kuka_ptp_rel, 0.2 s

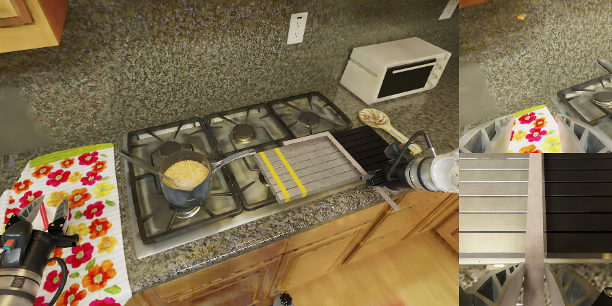R joints 99 -47 -137 -115 120 9 11, 397 -488 99, 63 -1 -78, -2 -100 0, 16. L joints 27 15 -8 -130 -70 -8 19, 521 305 215, 98 -19 -9, -21 -94 -28, 39. Camera 95 56 684, 65 -24 -72, -35 -94 0

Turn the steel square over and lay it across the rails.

R: PTP_REL {A1 -0.79, A2 1.03, A3 -0.09, A4 0.54, A5 -0.77, A6 -0.82, A7 -0.59}
R: GRIP(0.0)
L: PTP_REL {A1 -0.83, A2 -1.50, A3 -1.51, A4 2.63, A5 -5.55, A6 4.59, A7 -1.05}
L: GRIP(40.0)
